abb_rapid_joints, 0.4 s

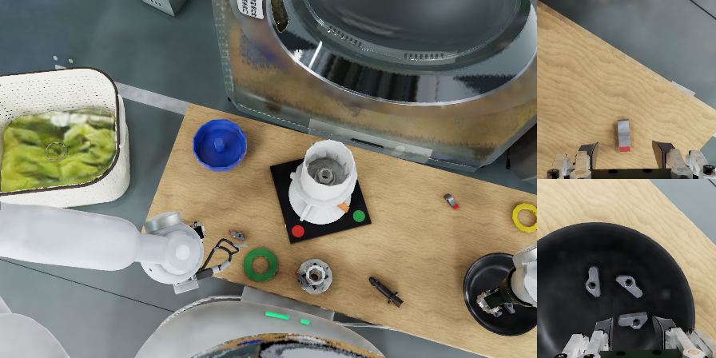R joints 39 45 -135 93 -87 19 0, 342 -373 145, 0 0 -100, -69 72 0, 37. L joints 8 -32 78 -115 56 26 64, 307 262 163, 29 18 -94, -53 85 0, 51. Camera 105 22 1264, 31 8 -95, 26 -97 0
T_ROB_R: MoveAbsJ [38.9,45.2,-134.7,93.3,-87.2,18.7,0.5], vmax, fine, tool0;
T_ROB_R: g_MoveTo 37.0;
T_ROB_L: MoveAbsJ [8.4,-32.3,77.8,-114.6,56.4,25.7,64.2], vmax, fine, tool0;
T_ROB_L: g_MoveTo 51.1;

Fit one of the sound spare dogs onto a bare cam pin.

T_ROB_R: g_MoveTo 37.8;
T_ROB_L: MoveAbsJ [13.1,-34.1,73.9,-111.3,56.8,26.4,64.4], vmax, fine, tool0;
T_ROB_L: g_MoveTo 26.3;
